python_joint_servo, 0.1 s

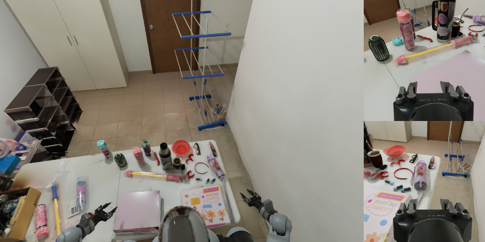R joints -106 71 78 119 12 -29 -55, 328 -429 186, 80 23 -56, 28 -96 1, 51. L joints 109 -59 -82 -110 -12 23 67, 334 438 190, 68 -39 -62, -54 -84 -6, 53. Camera -74 -5 1375, 68 -4 -73, -10 -99 -3
right.servo_j([-1.856, 1.242, 1.363, 2.071, 0.203, -0.514, -0.958])
right.gripper.move(0.051)
left.servo_j([1.902, -1.028, -1.434, -1.923, -0.210, 0.403, 1.172])
left.gripper.move(0.053)

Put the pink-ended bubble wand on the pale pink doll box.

right.servo_j([-1.795, 1.337, 1.153, 2.142, 0.164, -0.579, -0.710])
right.gripper.move(0.040)
left.servo_j([1.776, -0.825, -1.214, -1.819, -0.179, 0.319, 1.154])
left.gripper.move(0.046)
